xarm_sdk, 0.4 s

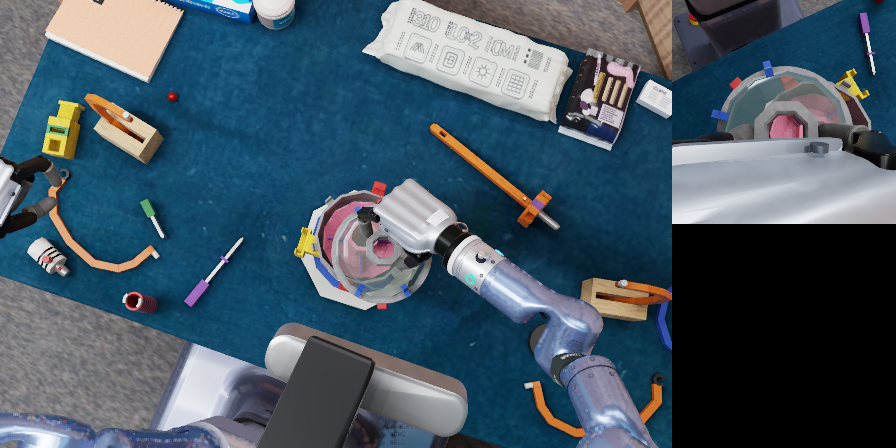R 383 -36 250, -47 22 -86, 43 90 0, 50, tips -23 72 136, -29 140 135, -29 84 76, -47 87 73, -63 88 64. L 287 420 310, 33 -65 -69, 91 3 40, 15, tips 32 90 131, 37 125 129, 36 85 76, 53 87 71, 71 91 66. Camera 214 -22 1363, 16 6 -99, 35 -94 0
right.set_servo_cartesian([383.3, -35.6, 250.3, -179.8, -30.9, 154.7])
right.set_gripper_position(433)
right.move_thumb(-23.1, 72.3, 135.8)
right.move_index(-29.0, 139.6, 135.4)
right.move_middle(-29.4, 83.5, 76.4)
right.move_ring(-47.2, 86.7, 73.0)
right.move_little(-63.5, 88.2, 64.2)
left.set_servo_cartesian([287.4, 419.9, 310.3, 149.4, 37.2, 72.2])
left.set_gripper_position(129)
left.move_thumb(31.5, 89.7, 130.7)
left.move_index(36.8, 124.7, 129.3)
left.move_middle(35.8, 84.7, 76.5)
left.move_ring(52.9, 86.8, 71.2)
left.move_little(70.5, 91.1, 65.6)

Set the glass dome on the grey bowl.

right.set_servo_cartesian([402.8, 1.4, 243.2, -179.8, -30.1, 159.4])
right.set_gripper_position(7)
right.move_index(-29.0, 139.2, 135.4)
left.set_servo_cartesian([287.5, 419.8, 310.4, 149.4, 37.2, 72.3])
left.set_gripper_position(173)
left.move_thumb(31.5, 89.9, 130.6)
left.move_index(36.8, 124.5, 129.2)
